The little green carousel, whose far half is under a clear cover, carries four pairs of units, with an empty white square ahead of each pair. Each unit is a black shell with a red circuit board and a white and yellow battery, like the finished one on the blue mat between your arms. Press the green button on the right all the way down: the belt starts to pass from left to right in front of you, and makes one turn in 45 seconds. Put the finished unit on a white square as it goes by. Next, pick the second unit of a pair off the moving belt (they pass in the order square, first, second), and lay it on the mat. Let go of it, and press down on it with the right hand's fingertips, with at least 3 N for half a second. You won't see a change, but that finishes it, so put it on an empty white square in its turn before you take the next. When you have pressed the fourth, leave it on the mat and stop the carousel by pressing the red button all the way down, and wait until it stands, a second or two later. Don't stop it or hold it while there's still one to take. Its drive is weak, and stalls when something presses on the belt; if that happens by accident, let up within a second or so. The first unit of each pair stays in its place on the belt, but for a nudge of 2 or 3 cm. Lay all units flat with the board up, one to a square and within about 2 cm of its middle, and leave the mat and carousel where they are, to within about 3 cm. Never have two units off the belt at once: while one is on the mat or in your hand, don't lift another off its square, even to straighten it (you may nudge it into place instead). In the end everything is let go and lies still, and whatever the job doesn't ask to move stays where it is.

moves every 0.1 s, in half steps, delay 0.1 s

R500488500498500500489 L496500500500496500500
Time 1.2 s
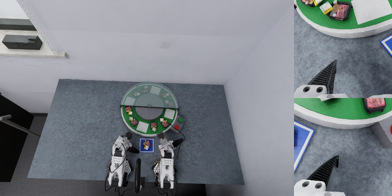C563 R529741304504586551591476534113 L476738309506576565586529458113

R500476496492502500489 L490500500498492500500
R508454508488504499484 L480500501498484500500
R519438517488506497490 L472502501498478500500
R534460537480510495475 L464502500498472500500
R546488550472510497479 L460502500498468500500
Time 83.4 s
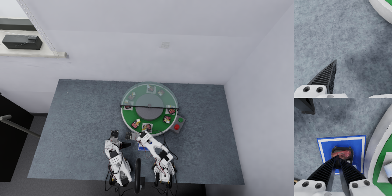C563 R499741301505600499513500599000 L456738306472577557596528509113

R514454507
R527454515
R555472528
R576492539
R598500544
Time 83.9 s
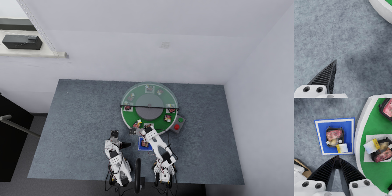C563 R510732307504600500511500599000 L456738306472577557596528509113

R608500547498502500500
R612502549
R612504551496504500500
R602506543496504502500
R592508540
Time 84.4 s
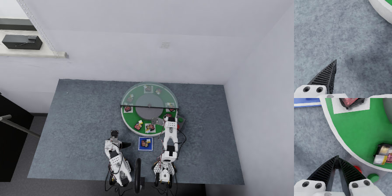C563 R538732320503600500511499599000 L456738306472577557596528509113

R565514527
R545518518
R518524507
R504530502
R498532498
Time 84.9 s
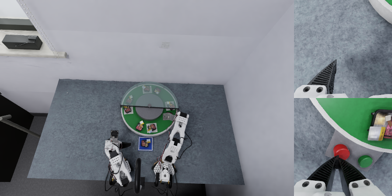C563 R548734325504600502512498599000 L456738306472577557596528509113

R498536496494500502500
R498532496494500502500
R496534492492500502500
R496528490492500502500
R496520492492500502500
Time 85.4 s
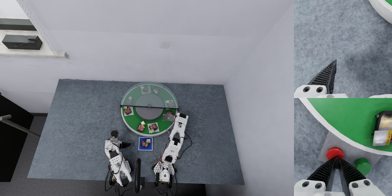C563 R548738326504600504512496599000 L456738306472577557596528509113

R496520492492500502500
R496520492492500502500
R496520492490500502500
R496520492492500502500
R496520492492500502500
R496520490490500502500
R496498492492500502500
R496476492492500502500
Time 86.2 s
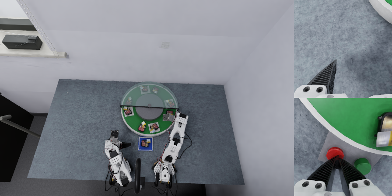C563 R548738326504600504512496599000 L456738306472577557596528509113

R493458488494500502514
R493444488500500500509
R491464478500500500523
R489488472502500500516
R486502463498500500529
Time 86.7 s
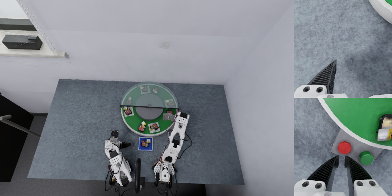C563 R546729320502600498512502599022 L456738306472577557596528509113

R486502463498500500520
R489502472498500500520
R491502480500500500511
R496502490500500500506
R498502496
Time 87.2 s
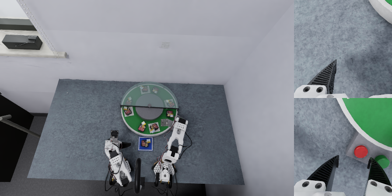C563 R544729314502600498512502599049 L456738306472577557596528509113

hold
hold
hold
hold
hold
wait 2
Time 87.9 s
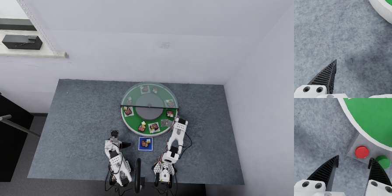C563 R544730313502600498512502599049 L456738306472577557596528509113

hold
hold
hold
hold
hold
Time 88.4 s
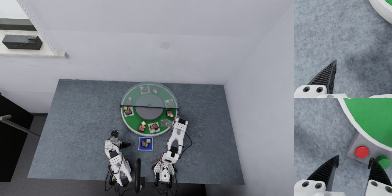C563 R544730313502600498512502599049 L456738306472577557596528509113

done
